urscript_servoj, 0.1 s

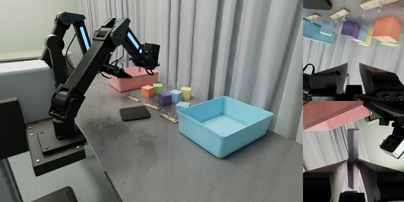R joints 24 138 97 27 -51 4, 504 124 241, 23 96 -16, -92 27 29, 20. L joints 2 121 43 53 39 2, 452 162 154, 73 -60 -34, 55 80 -23, 24. Camera -80 -836 470, 52 76 -39, 82 -57 -1
servoj([0.4180, 2.4163, 1.6957, 0.4666, -0.8951, 0.0703]) # right
rq_move(196) # right
servoj([0.0431, 2.1089, 0.7499, 0.9248, 0.6760, 0.0375]) # left
rq_move(184) # left

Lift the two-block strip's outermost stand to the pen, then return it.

servoj([0.4505, 2.5173, 1.8963, 0.3137, -0.9381, 0.0254]) # right
rq_move(255) # right
servoj([0.0230, 2.1353, 0.6890, 1.0196, 0.5275, 0.0159]) # left
rq_move(186) # left
